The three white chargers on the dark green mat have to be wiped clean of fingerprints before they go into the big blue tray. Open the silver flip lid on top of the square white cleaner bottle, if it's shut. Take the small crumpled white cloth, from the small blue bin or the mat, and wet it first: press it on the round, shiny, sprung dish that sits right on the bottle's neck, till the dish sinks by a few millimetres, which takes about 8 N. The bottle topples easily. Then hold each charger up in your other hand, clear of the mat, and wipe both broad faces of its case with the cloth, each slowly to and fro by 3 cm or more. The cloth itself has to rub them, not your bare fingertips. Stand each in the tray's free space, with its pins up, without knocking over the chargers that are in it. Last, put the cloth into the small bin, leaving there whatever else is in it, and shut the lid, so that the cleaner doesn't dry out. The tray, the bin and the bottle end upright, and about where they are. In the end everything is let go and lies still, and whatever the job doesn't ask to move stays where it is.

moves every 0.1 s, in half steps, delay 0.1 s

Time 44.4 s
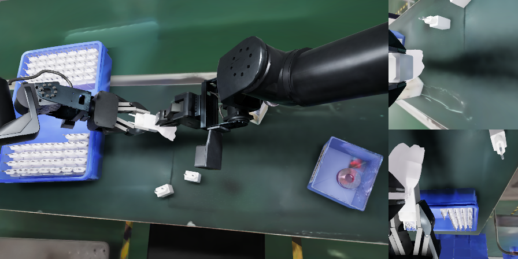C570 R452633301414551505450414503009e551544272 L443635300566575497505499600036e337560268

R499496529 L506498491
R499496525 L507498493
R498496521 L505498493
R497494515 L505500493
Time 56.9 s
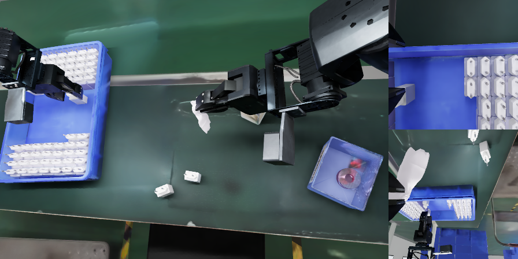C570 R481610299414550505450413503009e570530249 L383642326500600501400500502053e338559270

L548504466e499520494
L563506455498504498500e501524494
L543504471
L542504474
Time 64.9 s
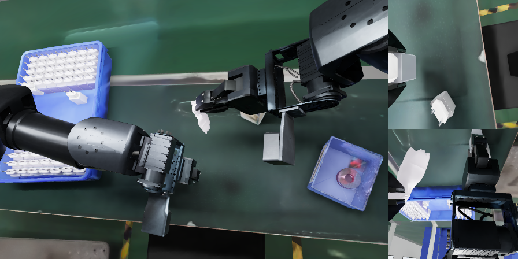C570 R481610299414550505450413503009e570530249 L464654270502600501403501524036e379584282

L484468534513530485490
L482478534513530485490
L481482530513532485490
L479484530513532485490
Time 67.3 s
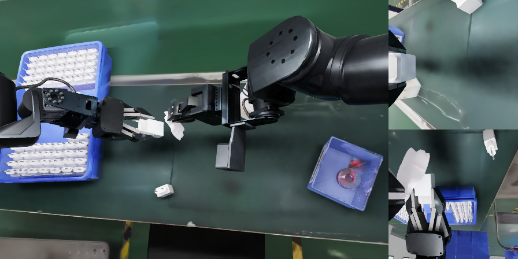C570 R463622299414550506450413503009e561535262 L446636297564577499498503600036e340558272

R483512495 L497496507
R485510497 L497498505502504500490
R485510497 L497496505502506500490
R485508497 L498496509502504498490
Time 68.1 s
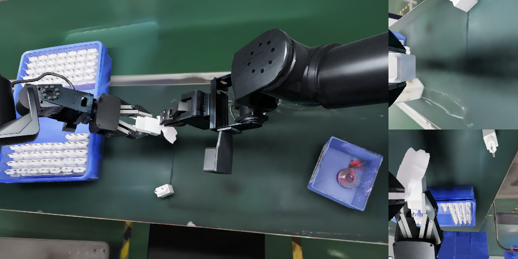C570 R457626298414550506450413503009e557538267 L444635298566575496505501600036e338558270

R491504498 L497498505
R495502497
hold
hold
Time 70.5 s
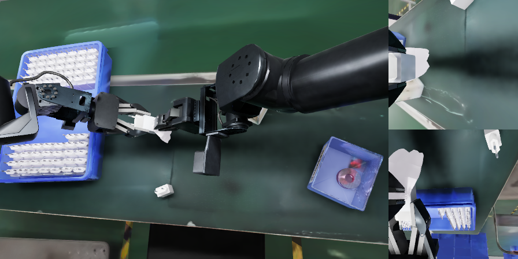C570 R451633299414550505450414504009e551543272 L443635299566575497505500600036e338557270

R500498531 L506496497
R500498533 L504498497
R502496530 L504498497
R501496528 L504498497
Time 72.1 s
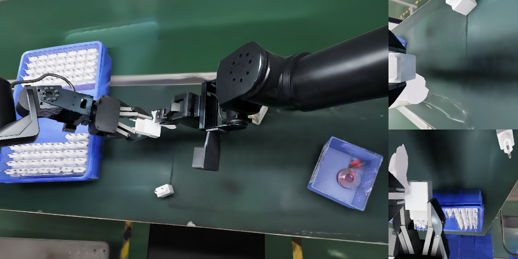C570 R451633300414550509450414502009e552543271 L444636297566575494507502600036e338558270

R499498462 L500494512
R502498481 L503496506
R500500492
R500502500
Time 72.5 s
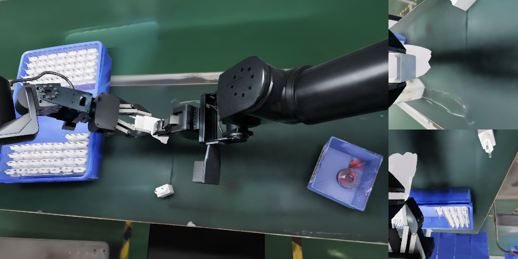C570 R451633294413550506450413503009e553543270 L444635299567574496506500600036e338557270

R500502512
R500502520
R499502529
R500502531 L501500496
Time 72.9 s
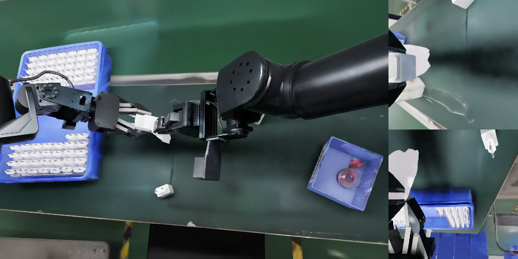C570 R451633296413550506450413503009e552543271 L444635300567574497506499600036e338557270

R500500522 L501498494
R500500518 L503498495
R500498518 L503498493
R500498520 L503500493
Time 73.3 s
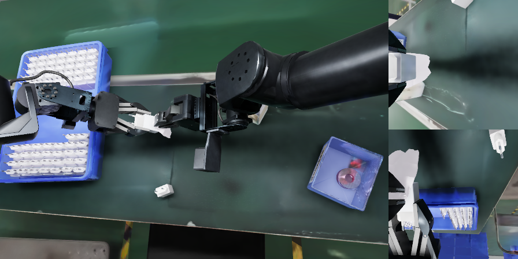C570 R451633300413550505450413503009e550543272 L444635300566575497505499600036e338557270

R499498516 L503500493
R499498515 L501500496
R499498515 L501500496
R501498514
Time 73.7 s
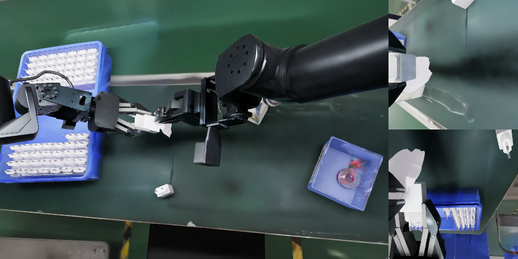C570 R451633303414550506450413503009e549543273 L444635300567575497506499600036e338557270

R500498512
R500498510
R497498507
R499498504
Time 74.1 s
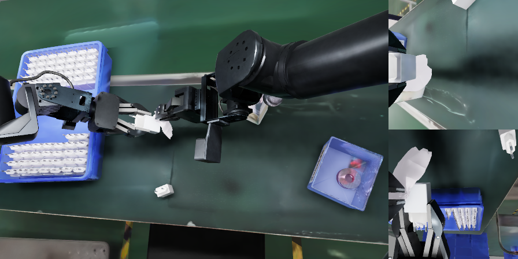C570 R451633304414550506450413503009e549543274 L444635299567574496506500600036e338557270

hold
R498498502
R498498502
hold
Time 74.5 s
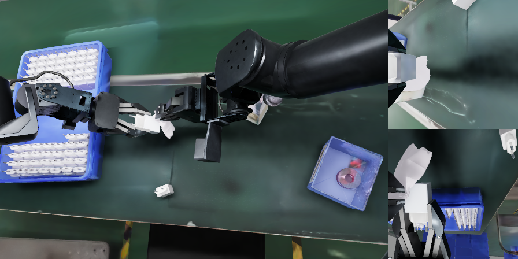C570 R451633305414550506450413503009e549543274 L444635299567574496506500600036e338557270

hold
hold
hold
hold
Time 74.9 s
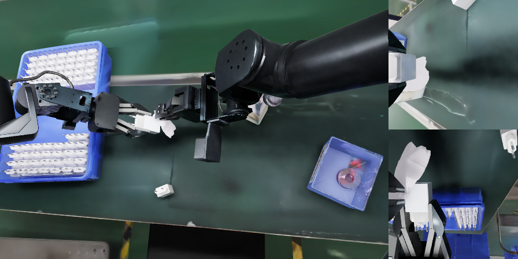C570 R451633305413550506450413503009e549543274 L444635299567574496506500600036e338557270

hold
hold
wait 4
R510490500
R520480498
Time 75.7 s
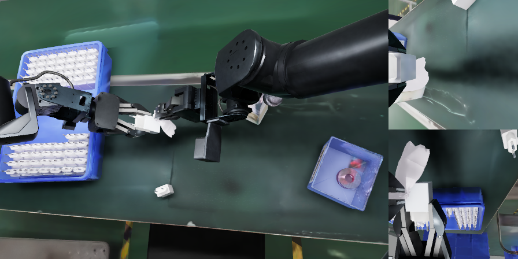C570 R451633305413550506450413503009e549543273 L444635299567574496506500600036e338557270

R528476497 L498500502470466502490
R532480496 L495504505440432506490
R527486491 L494504513434424509490
R522490486 L492504512434424507490
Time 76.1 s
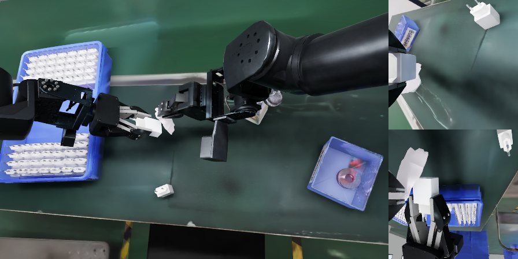C570 R455628304413549506451413502009e552540271 L445634298568573495475529592036e339559271

R515498483 L492504512434424507490
R509502484 L489508508432424507490
R507504482 L490508510432422507490
R507504482 L489510506430422507490e486534472
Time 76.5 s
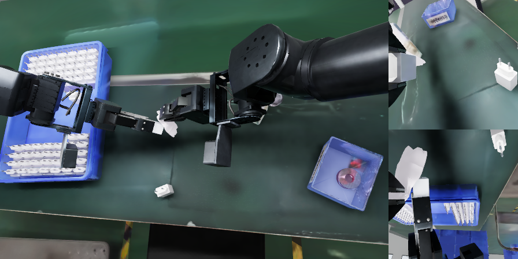C570 R456627301413549506451413502009e555539269 L446633298568573496433564539036e339562270

R507504484 L488510502432424507490e483534467
R505504485 L492510500432424505490
R504506487 L493506495432426505490
R502508489 L495504495432426505490
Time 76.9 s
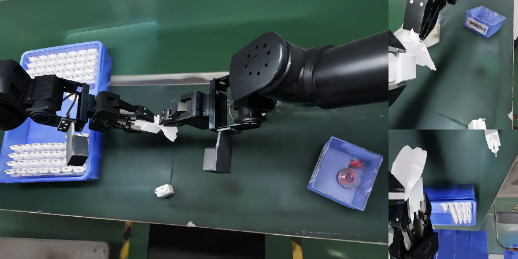C570 R456627298413549506451413502009e556539268 L445634300567574497431561461036e336568265

R496514491 L497502494432426505490
R492520489 L497502496431426503490
R488522488 L498498500433426503490e507526495
R484522493 L500496502434426505490e516534499
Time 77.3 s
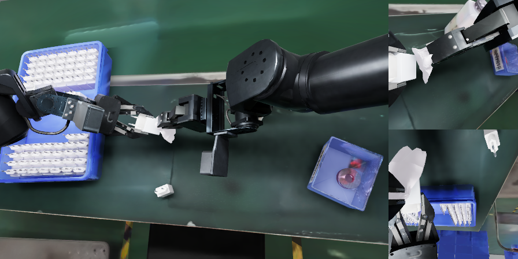C570 R454629297413549507451413502009e555540268 L444635299567574496469522407036e335570262

R487522494 L504494501464458501490
R489520496 L503494506496492499490
R493516497 L501496504
R498512498 L503494504
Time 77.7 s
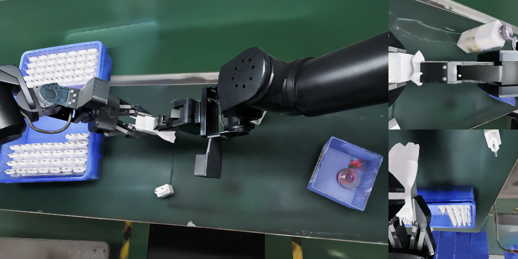C570 R451631297413549506451413502009e553542270 L444636298566575496494499400036e337574262

R501508506 L507492503
R503506514 L507492503
R504506522 L506492501
R505506527 L508492498
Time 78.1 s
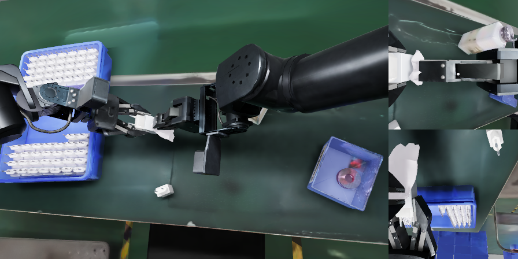C570 R451632299413549505451413503009e551543272 L443636299566575497495500400036e337574262

R506506531 L507494497
R509506537 L509494494
R507504525 L507494495
R505502524 L505494495
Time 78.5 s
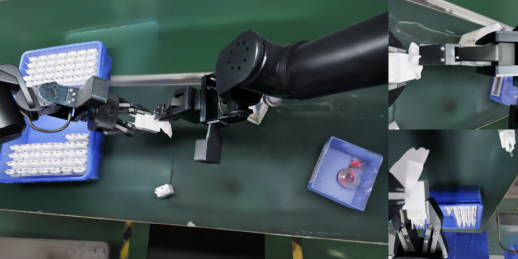C570 R451632305413549506451413502009e549542273 L443636300566575497495500400036e337574262

R503500518 L504496497
R504500511
R502502498
R500504490 L495504505
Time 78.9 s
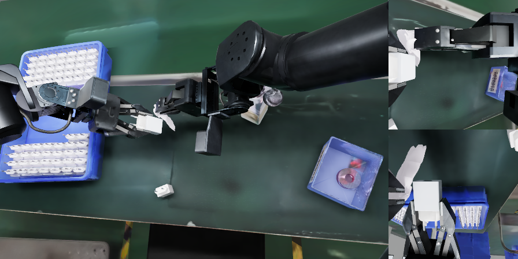C570 R452632308413549506451413502009e548542274 L445634298567574495493500400036e337574262

R498504480 L495504505
R498506470 L495504505
R500506459 L495502505
R501506451496496499492 L497502505
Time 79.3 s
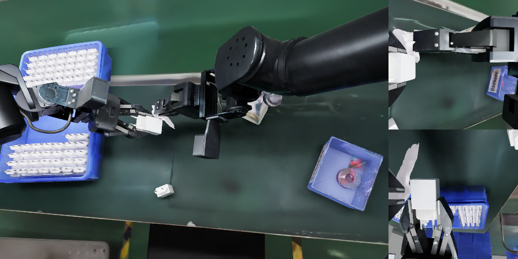C570 R451632307413549508451413502009e549542273 L444635298567574495493499400036e337574262

R499506443494496499492 L497500507
R498508439494496499492 L500498508
R498506437494494499492 L500496510
R498504437494494499492 L501494514
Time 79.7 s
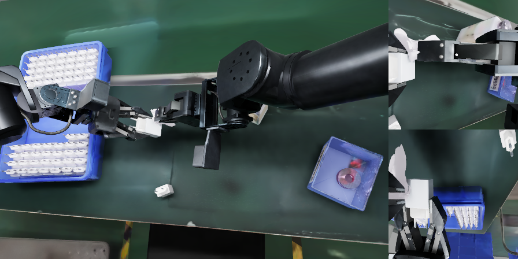C570 R452632302414549510450413501009e552542271 L444636297566575494493498400036e337574262

R498504445492494500492 L501494514
R502506459494496499492 L502492512
R506506491 L503496504
R506508497
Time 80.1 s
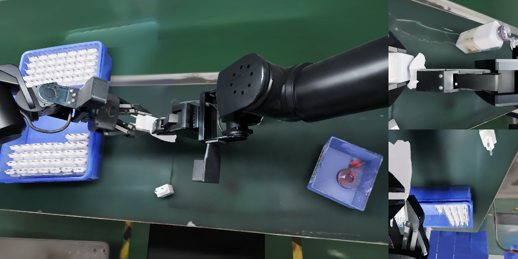C570 R450631295413549506451413502009e553542270 L444635299567574496494500400036e337574262

R504510509
R503510518
R505508526
R505508527 L503500495
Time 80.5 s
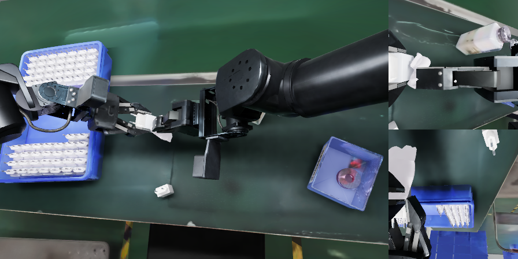C570 R450632297413549505451413502009e552542271 L444635300566575497494501400036e337574262

R506506519 L503498495
R503504514 L503498495
R503504514 L503500495
R503504516 L503500495
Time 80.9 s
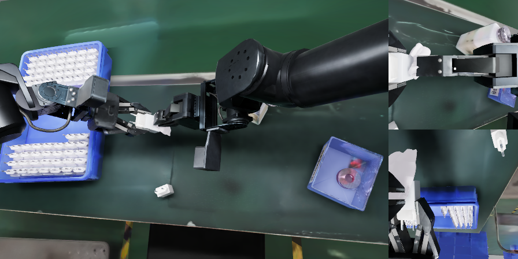C570 R451632301413549506451413502009e550542272 L444635300566575497494501400036e337574262

R504504511 L503500495
R504504509
R502504510
R502502512
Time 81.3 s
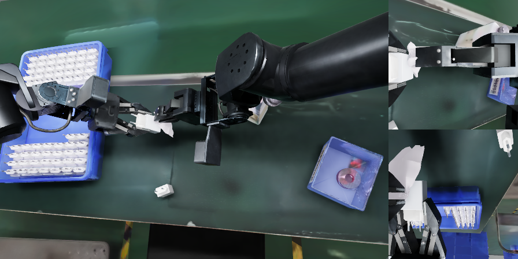C570 R451632303413549506451413502009e549542273 L444635299567574496494500400036e337574262

R504502509
R503502507
R503502504
hold
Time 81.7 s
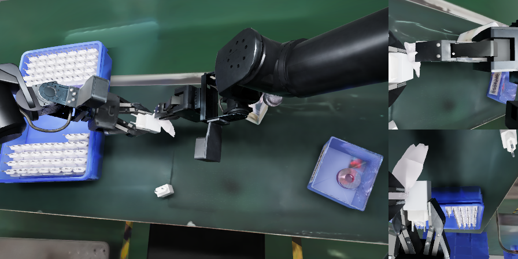C570 R451632305413549506451413502009e549542274 L444635299567574496494500400036e337574262

hold
hold
hold
hold
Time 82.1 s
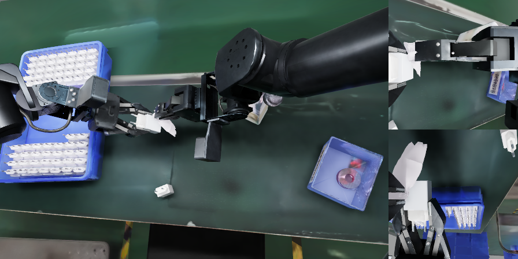C570 R451633305413550506451413502009e549542274 L444635299567574496494500400036e337574262

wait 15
R508490488 L478496502500502502490
R518478478 L456492506502506502490
R520452478 L439498520507514507490
R519434484 L432508527511522512490
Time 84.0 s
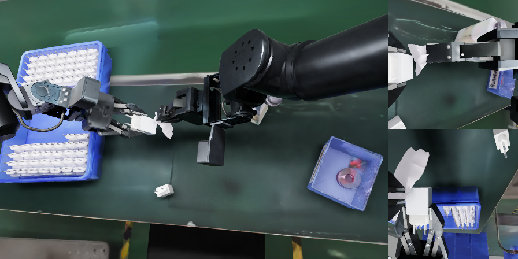C570 R453631302413550505450413503009e551541272 L442633298567574493490500401036e335572261

R509450494 L454508525508514509490
R504464501 L452508526508516509490
R502466498 L440508526512526512490
R502474500 L427510535513526514490
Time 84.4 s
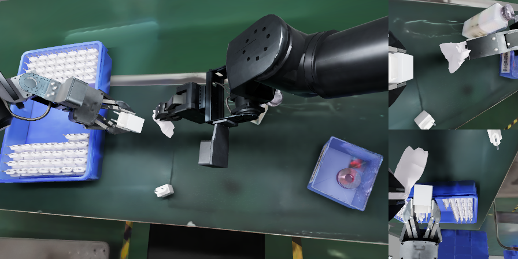C570 R456621300414550506450413503009e556535267 L431634301561578486470506405036e332568259

R500488502 L429510534513528514490
L429510534513528514490
L429508534513528514490
L429508534513528514490e500502498
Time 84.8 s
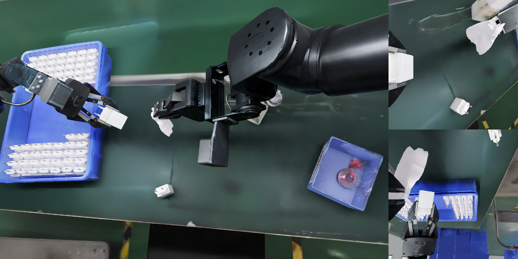C570 R456619300413550506450413503009e556533266 L418635306550584479447511416036e331566259

L429506534512526512490e500504498
L433506531512526510490
L431508532512528512490
L431506534513528514490
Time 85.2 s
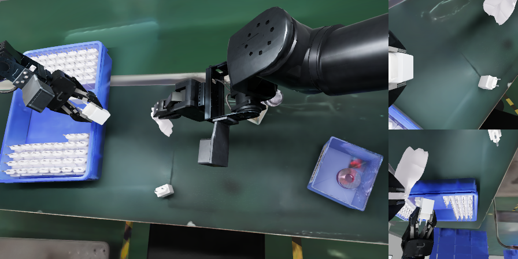C570 R456619300413550506450413503009e556533266 L405636310538589476428513432036e332566260

L433506533513528514490
L433504533512528512490
L433504531512528512490
L431506532512528512490
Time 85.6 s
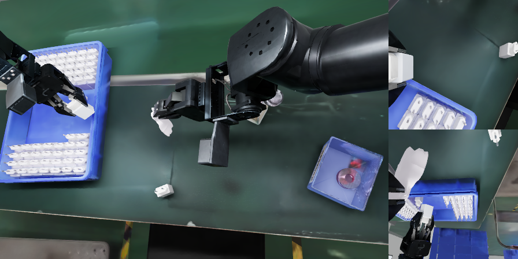C570 R456619300413550506450413503009e556533266 L393637315525594477413511453036e334565263

L433504531512528512490
L433504531512528512490
L433504531512528512490
L433504531512528512490e518506517
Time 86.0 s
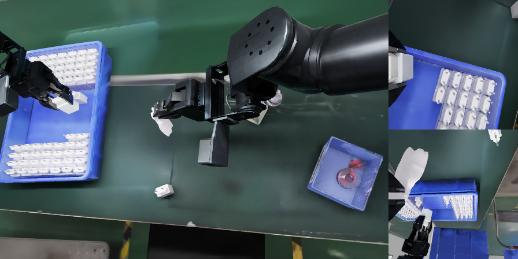C570 R456619300413550506450413503009e556533266 L380638320512597481403507477036e336565266

L434502529512528512490e518506517
L450530524510520508490
L463554519507514505490
L475552509503508504490
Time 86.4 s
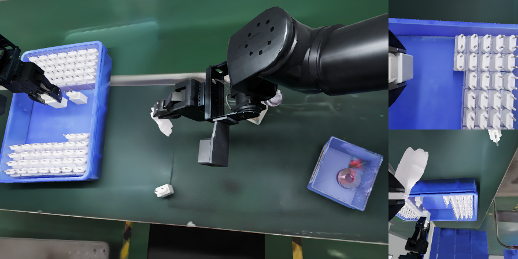C570 R456619300413550506450413503009e556533266 L369642325502599487400501498036e340566269

L487554505
L493558503
L496554499
L494538501
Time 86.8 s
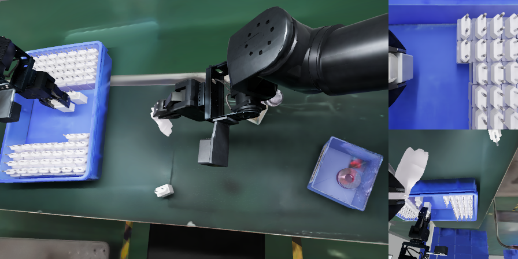C570 R456619300413550506450413503009e556533266 L367652325500599488400500501036e344571271

L494530503
L493526503e503496506
L492524502e501494506
L487516505
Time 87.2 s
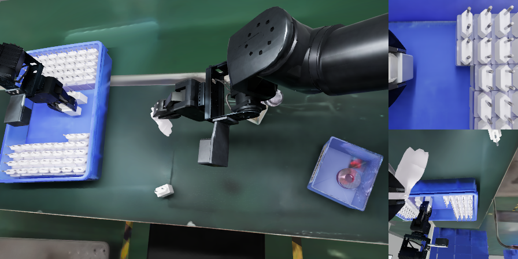C570 R456619300413550506450413503009e556533266 L368659325501599487400502501036e346572272

L491514506
L493512505
L493512503
L490514502
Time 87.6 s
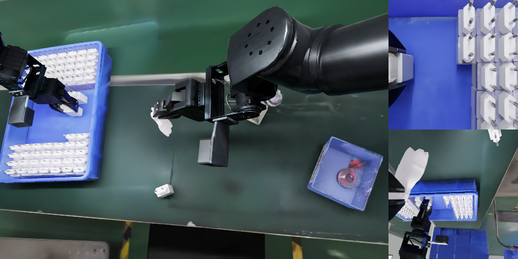C570 R456619300413550506450413503009e556533266 L367662325501599488400501501036e347572273

L491516504
L493510503
L493506503
L492506502e496488503
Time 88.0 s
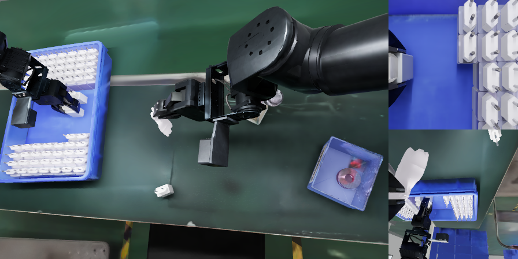C570 R456619300413550506450413503009e556533266 L367664325501599488400501501036e348573273

L492506502e496488503
L487500505
L489498508
L491500506
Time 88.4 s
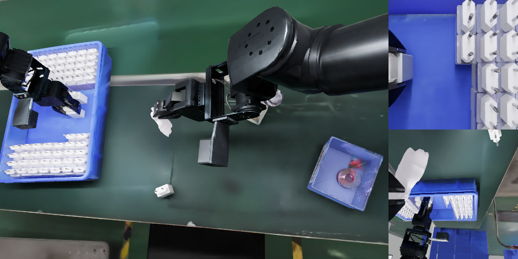C570 R456619300413550506450413503009e556533266 L368664325501599487400501501036e348572274

L491500506
L493500503
L494500503
hold
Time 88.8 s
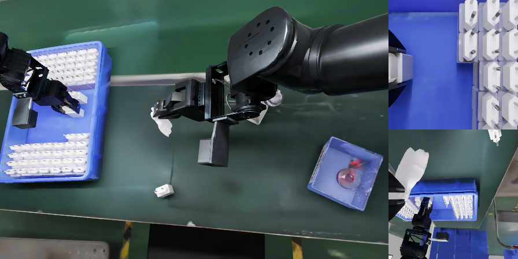C570 R456619300413550506450413503009e556533266 L367664325500599488400500500036e347572274

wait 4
L500502500
L500502500500500500522
L500502500500500500522
L502502500500500500519
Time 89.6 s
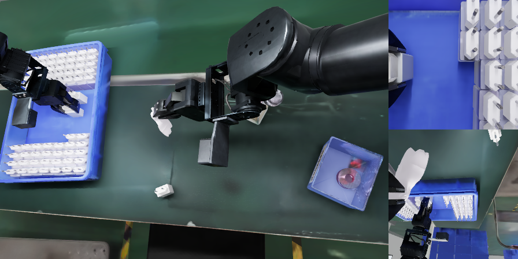C570 R456619300413550506450413503009e556533266 L366665326500599488400500499045e347572274

L502500500500500500506
hold
hold
hold
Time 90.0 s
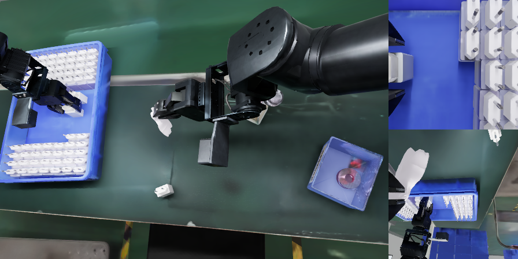C570 R456619300413550506450413503009e556533266 L366665326500599488400500499057e347571274

L500478498
L500456498
L496422503
L499400504
L522412486504498499500
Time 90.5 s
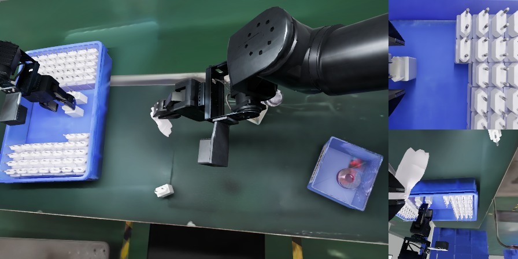C570 R456619300413550506450413503009e556533266 L367656325500599487400500499057e344569272

L546432463504496501500
L555468449
L553494449500498500500
L553504447500496500500
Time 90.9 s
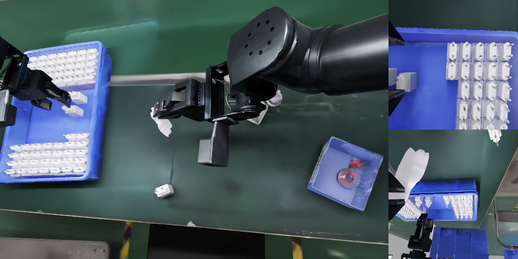C570 R456619300413550506450413503009e556533266 L376642319500599490400500496057e335564265

L530504466
L532504467500498500500
L543504461502494502500
L557506448502496500500
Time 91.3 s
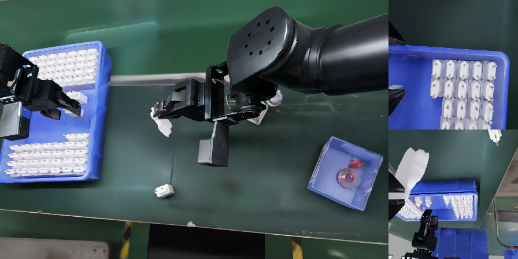C570 R456619300413550506450413503009e556533266 L384642311500600491400500492057e333564262

L532504465
L530506468500496500500
L541508461502492502500
L555508449502496500500
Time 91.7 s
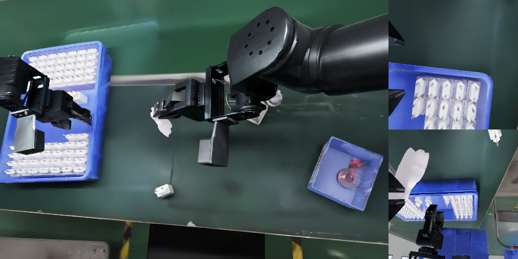C570 R456619300413550506450413503009e556533266 L392643305501600492401500489057e331565259

L530506466
L530506468500498500500
L543508461502492502500
L557510448500494500500
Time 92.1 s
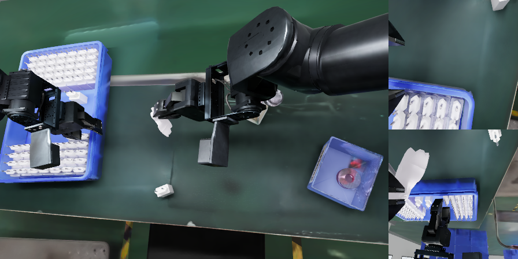C570 R456619300413550506450413503009e556533266 L401644297501600494401500484057e332568258

L534508465
L534506467500498500505
L544508463502494502505
L559510448502496500500
